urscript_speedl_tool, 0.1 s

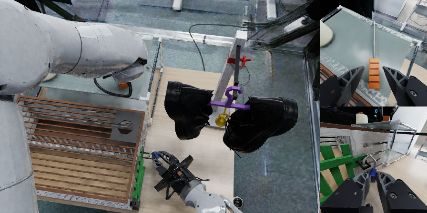R -8 856 256, -61 31 73, 76 -5 65, 13. L -133 683 485, -20 85 48, 92 0 39, 47. Camera 928, 0 89 46, 100 0 0

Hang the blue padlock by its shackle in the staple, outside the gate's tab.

speedl(in_tool([-0.043, -0.002, 0.011, 0.00, 0.00, 0.00]), a=5) # right
rq_move(255) # right
speedl(in_tool([0.090, -0.005, -0.115, 0.02, 0.01, 0.02]), a=5) # left
rq_move(100) # left
